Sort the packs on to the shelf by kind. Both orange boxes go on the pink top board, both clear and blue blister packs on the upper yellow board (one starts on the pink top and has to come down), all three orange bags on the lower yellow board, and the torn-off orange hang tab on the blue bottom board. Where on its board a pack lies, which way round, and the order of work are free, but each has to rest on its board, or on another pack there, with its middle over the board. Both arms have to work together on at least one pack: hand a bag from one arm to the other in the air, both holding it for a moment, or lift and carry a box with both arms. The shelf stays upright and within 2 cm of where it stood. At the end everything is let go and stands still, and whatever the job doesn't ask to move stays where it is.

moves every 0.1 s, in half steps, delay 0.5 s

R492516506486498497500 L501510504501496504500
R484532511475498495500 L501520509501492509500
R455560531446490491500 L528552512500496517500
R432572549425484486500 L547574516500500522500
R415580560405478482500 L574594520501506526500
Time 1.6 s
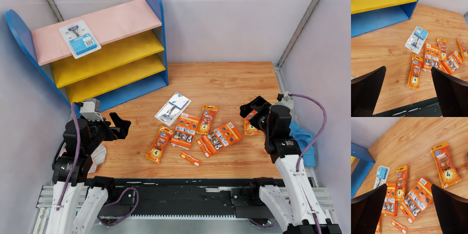C560 R572685366499543590581553476090 L443670348527534590593467484090

R410590559395478477500 L582606524502506528500
R413588550389478476500 L590612528500506529500
R415580542387476476500 L597612528502508528500
R418582544398478478500 L589604527503506522500
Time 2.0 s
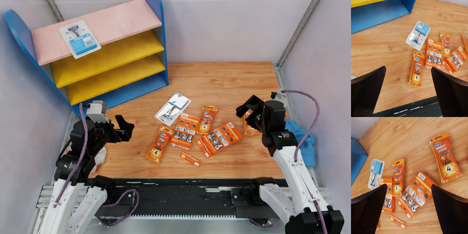C560 R567692369496557582583547471090 L448677347529539587594472481090

R423584540407478481500 L583598526506506515500
R449572513438484487500 L552572520507502507500
R474554491463490492500 L527550515507498500500
R501518456475494495500 L514508517512496492500
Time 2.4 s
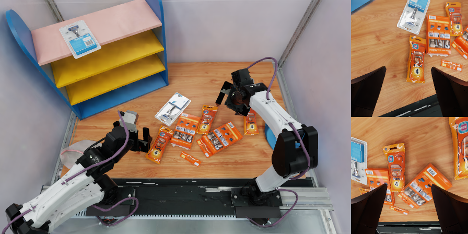C560 R549708388495593537592519465090 L465702346532554578594492467090

R505484468489496498500 L511488516512496489500
R501484480494496499500 L510484515509496492500
R502484482494496499500 L508484512507496493500
R502484482494496499500 L504488509507496495500
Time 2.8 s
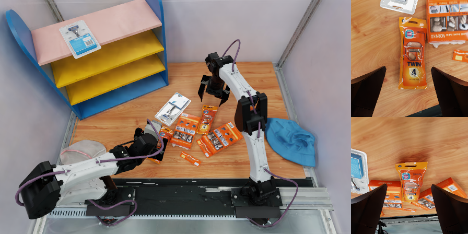C560 R538723402498600509595504469090 L472721346527563573592504462090

R502484482494496499500 L503490508505496497500
R501484484 L502492506505496497500
R499484491 L501494504
R498486497
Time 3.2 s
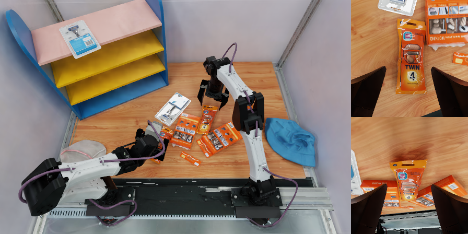C560 R538725400500600503595501469090 L473722347528561574593503463090

R497486502
R496488505
R495488506
R496490505
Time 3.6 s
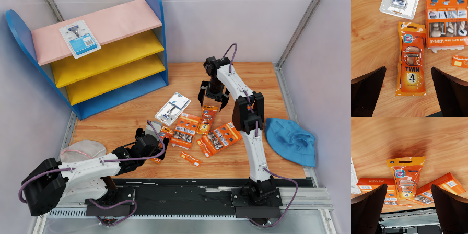C560 R539725397500600499595499470090 L474721348528558576593502464090

R496492505
R499494503
R501496502
hold
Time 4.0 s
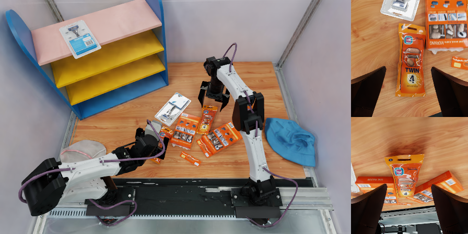C560 R539724397500600499596499471090 L474721348528558577594502465090

hold
R501504502
R500506500
R500506500
